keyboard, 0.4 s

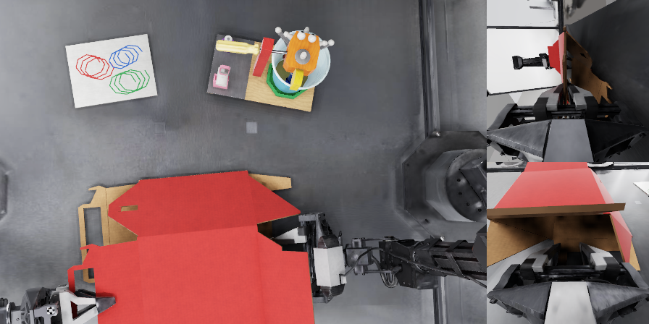R 107 851 -123, -87 48 -9, -10 0 99, 43. L -165 775 -181, 98 18 10, -18 98 -1, 2. Camera 867, 7 100 6, 100 -7 0

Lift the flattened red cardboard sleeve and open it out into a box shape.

R> f9 w1 L> d1 r1 w1 x2
